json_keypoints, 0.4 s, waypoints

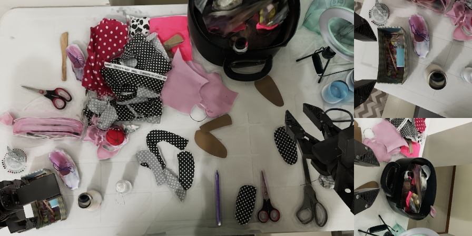R 351 -295 240, 79 21 -57, 25 -97 0, 39. L 223 357 158, -2 6 -100, -97 -25 0, 68. Camera 224 0 1029, 18 -2 -98, -12 -99 0
{"right": {"points": [255.6, -319.6, 308.6, 343.3, -266.5, 239.6, 358.2, -323.5, 239.8]}, "left": {"points": [225.0, 350.5, 278.0, 180.5, 346.3, 158.3, 265.3, 368.1, 158.0]}}

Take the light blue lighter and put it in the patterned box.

{"right": {"points": [255.5, -319.8, 308.4, 343.0, -265.9, 239.4, 358.2, -324.2, 239.6]}, "left": {"points": [223.2, 349.2, 279.6, 178.6, 344.1, 160.0, 263.4, 366.4, 159.5]}}
